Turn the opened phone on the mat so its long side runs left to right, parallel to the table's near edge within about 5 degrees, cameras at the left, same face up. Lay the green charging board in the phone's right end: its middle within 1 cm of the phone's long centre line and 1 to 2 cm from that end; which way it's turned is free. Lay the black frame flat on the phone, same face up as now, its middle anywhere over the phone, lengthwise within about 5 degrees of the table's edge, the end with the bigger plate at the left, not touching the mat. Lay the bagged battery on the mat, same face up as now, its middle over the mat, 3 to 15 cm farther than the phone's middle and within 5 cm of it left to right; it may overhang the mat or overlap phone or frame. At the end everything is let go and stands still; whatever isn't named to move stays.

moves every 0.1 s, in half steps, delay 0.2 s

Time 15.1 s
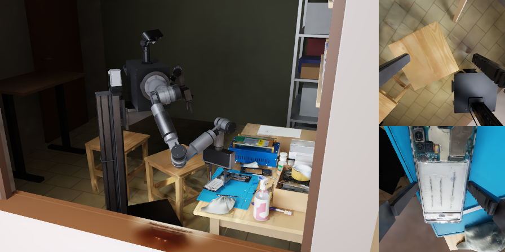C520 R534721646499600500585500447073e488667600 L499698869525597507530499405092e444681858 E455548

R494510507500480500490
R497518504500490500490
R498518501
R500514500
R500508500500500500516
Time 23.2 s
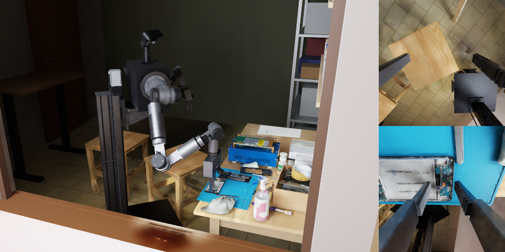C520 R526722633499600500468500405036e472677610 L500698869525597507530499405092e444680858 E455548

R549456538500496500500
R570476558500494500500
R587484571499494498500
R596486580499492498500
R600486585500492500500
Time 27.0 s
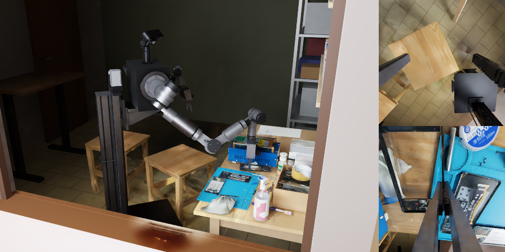C520 R578719678499600500485500401003e525671644 L499698869525597507530499405092e444680858 E455548

R453494452501456502499
R446498446500450500499
R444500442500448500499
R444500442500448500499
R444498442500448500499
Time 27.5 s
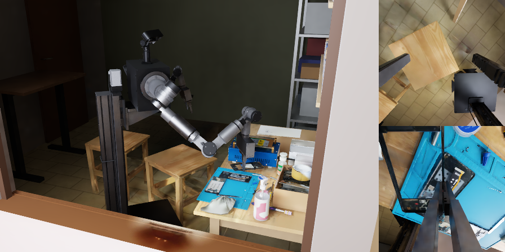C520 R568715667500600501524501403003e520671632 L499698869525597507530499405092e444680858 E455548

R442498443498446501499
R444498442498446501499
R444498442500448500499
R445498444500450500499
R445498444500450500499
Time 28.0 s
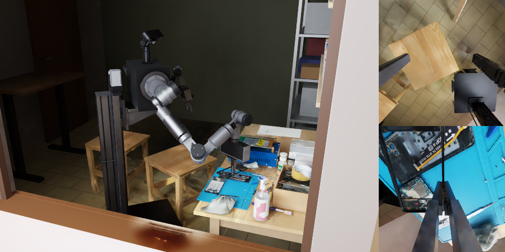C520 R553714653499600500569501427003e508668612 L499698869525597507530499405092e444680858 E455548

R453500452500456500499
R459500460498462501499e452468454
R470504470498472501499e462476467
R478510477500480500499
R487516486500488500499
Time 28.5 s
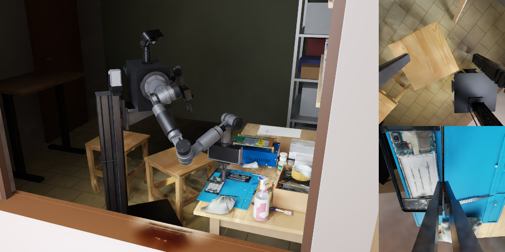C520 R541714640499600500592501460003e495661596 L500698869525597507530499405092e444680858 E455548

R492520493
R495512498
R497504499
hold
hold
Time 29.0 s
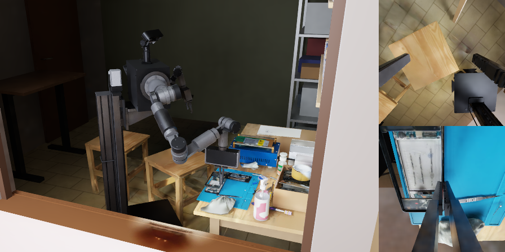C520 R538717638499600500594501467003e489658592 L500698869525597507530499405092e444680858 E455548

hold
R500512500
R500526500500498500499
R498524501
R498516501
R500508500500500500517
R500502500500500500517
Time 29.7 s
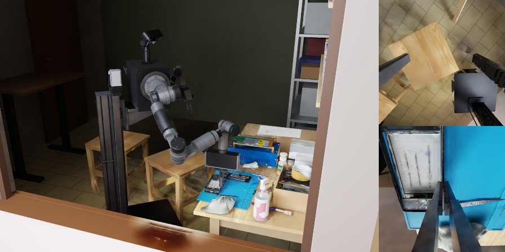C520 R538722637500600500595500468003e488658592 L500698869525597507530499405092e444680858 E455548

R500500500500500500510
hold
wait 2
R500484500
R500470500
R505446506502504499500
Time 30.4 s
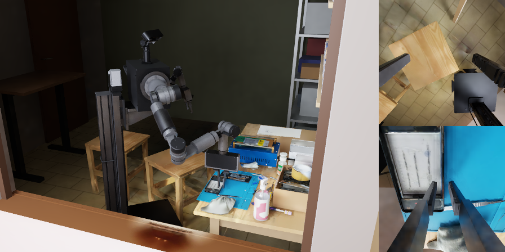C520 R538722637500600500595500468018e488658593 L500698869525597507530499405092e444680858 E455548

R511430513504506498500
R526436532507516492512
R539446550510528489512
R547454566512534488517
R552458573514536487512
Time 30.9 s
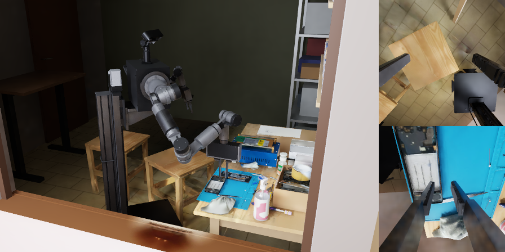C520 R542708642503600503591499459028e495659596 L500698869525597507530499405092e444680858 E455548

R553458574514536487518
R553458574514538487513
R555458573514538487517
R553458574514538487512
R554458576514538487518
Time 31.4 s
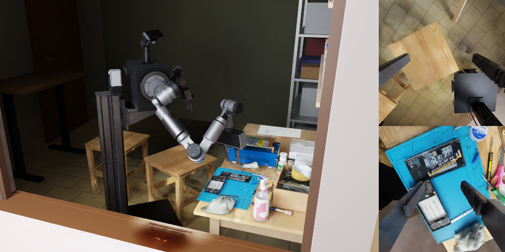C520 R556697660517598512570496429058e510666612 L500698869525597507530499405092e444680858 E455548

R552460577512538488513
R551466578509540491518
R550470580508540494512
R546474582507540497506
R544478583504542500500
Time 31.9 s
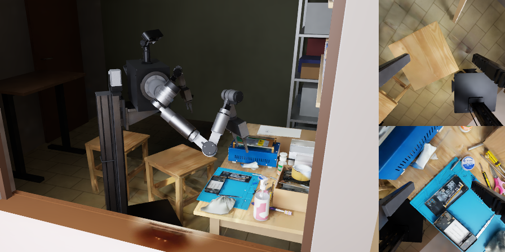C520 R569688680531594512539499408089e524668633 L500698869525597507530499405092e444680858 E455548

R542486584502544504500
R541490585501544506500
R537494587502542508500
R534496586501542511500
R530496577500538509500
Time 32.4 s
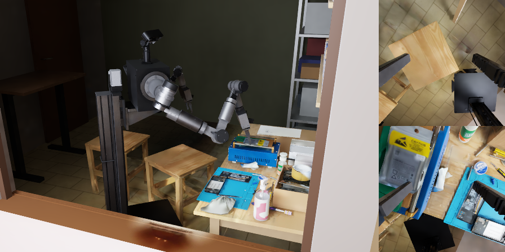C520 R581685701531595501498502400092e535662660 L500698869525597507530499405092e444680858 E455548

R527496567499532507500e497464592
R520506550501524506500e489478574
R513516540502520504500
R509522523501512502500
R502522510
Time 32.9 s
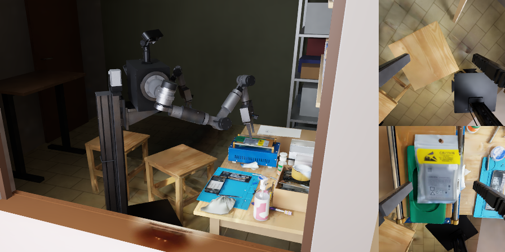C520 R587687719523597493469500405092e536654682 L500698869525597507530499405092e444680858 E455548

R502512504
Re494500510
Re495500509
hold
hold
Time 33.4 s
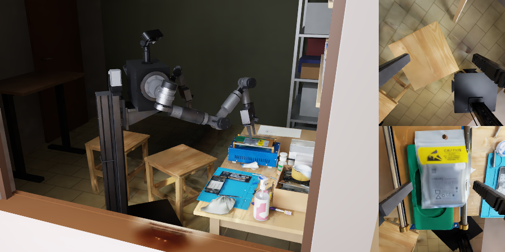C520 R589690720522597492465500406092e535655685 L499698869525597507530499405092e444680858 E455548

hold
R502508504498498501500
R504520505498496501500
R504522505
R504520503500496500500
R501516502
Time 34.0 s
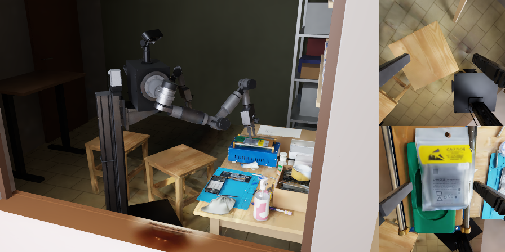C520 R589692721522597492467500406092e534655685 L499698869525597507530499405092e444680858 E455548

R500512500e485510511
R499508498500500500471e485508516
R498504501501500502471
R500500500500502500480
R501500502500502500484
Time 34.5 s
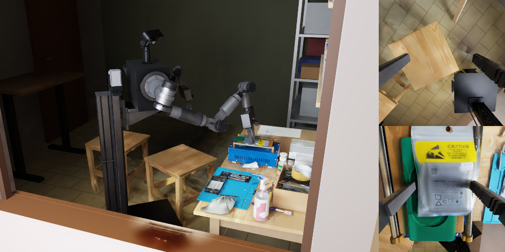C520 R589696721522597492468499405081e532658686 L500698869525597507530499405092e444680858 E455548

R500500500500500500485
R500500500500500500485
hold
R500484500
R500468500
R495464485500498500490
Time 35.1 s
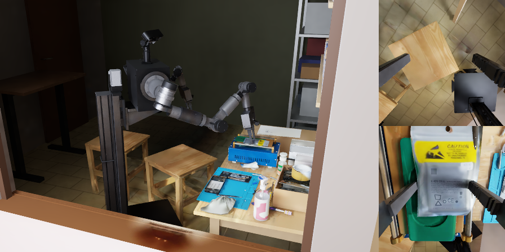C520 R589696720522597492468499405078e532658686 L500698868525597507530499405092e444680858 E455548

R489464472
R479480441500494500490
R472494418500490500490
R464504397500490500490e481550436
R461506386500490500490e477550429
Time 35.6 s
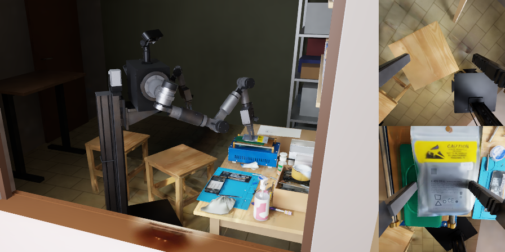C520 R586688713523597493472500404078e533659681 L499698869525597507530499405092e444680858 E455548

R456518384500494500490
R455526386
R454536389
R453542392500504500490
R449550393500506500490
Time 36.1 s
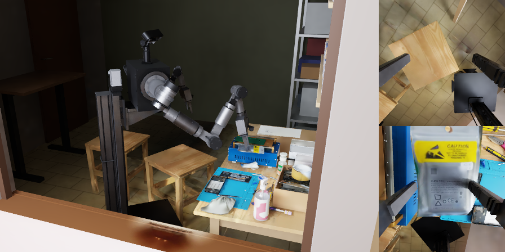C520 R575692684523597495479500402078e525671661 L499698869525597507530499405092e444680858 E455548

R451556397500508500490
R452558399499510503490
R450556400499510503490
R456550412500508500490
R461548423500506500490
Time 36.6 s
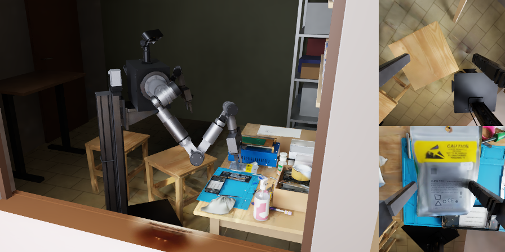C520 R562706657522597494472500404078e507682640 L499698869525597507530499405092e444680858 E455548

R473550448
R483554468
R490546485
R495538494
R500526500
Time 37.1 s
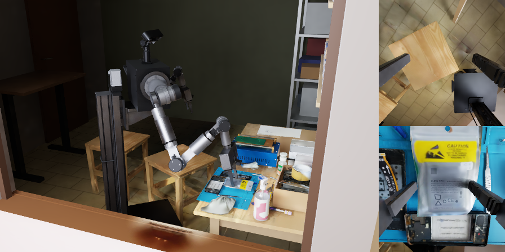C520 R555719642522597493468500405078e487685628 L500698869525597507530499405092e444680858 E455548

R500518500
R500510500500502500515
R497504499500502500515
R499500498500500500509
hold
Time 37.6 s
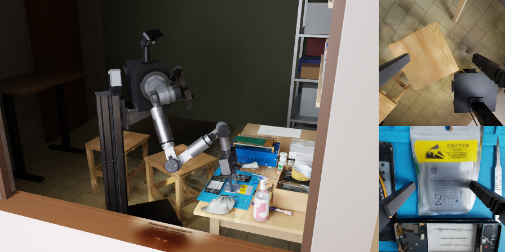C520 R555725641522597493468500405087e483686628 L500698869525597507530499405092e444680858 E455548

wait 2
R500486500
R500472500
R501448502
R502428499
R504428498
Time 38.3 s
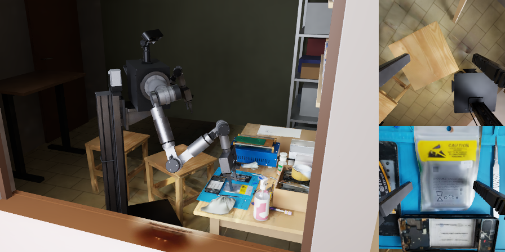C520 R554721642522597493468500405092e485686629 L500698869525597507530499405092e444680858 E455548

R502436499
R501454502
R503472501
R502486499
R500494500
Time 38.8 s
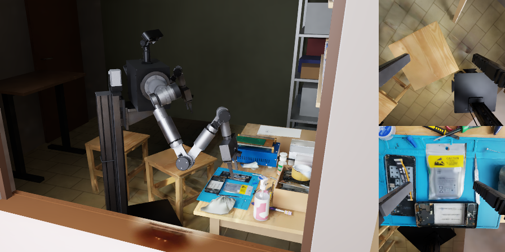C520 R555706642522597493468501405092e497682628 L500698869525597507530499405092e444680858 E455548

hold
hold
hold
hold
hold
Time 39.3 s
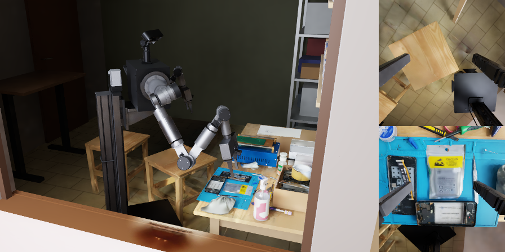C520 R555705642522597493468501405092e498682628 L500698869525597507530499405092e444680858 E455548

hold
hold
hold
hold
hold
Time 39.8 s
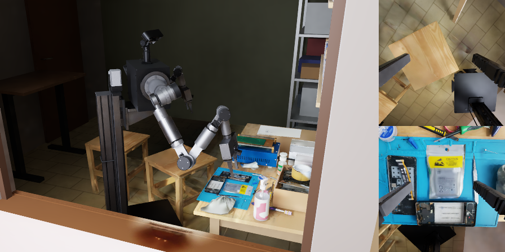C520 R555705642522597493468501405092e498682628 L500698869525597507530499405092e444680858 E455548

hold
hold
hold
hold
hold
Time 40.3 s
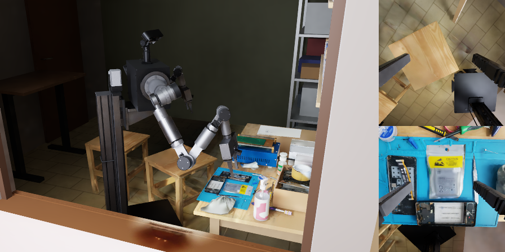C520 R555705642522597493468501405092e498682628 L500698869525597507530499405092e444680858 E455548

done
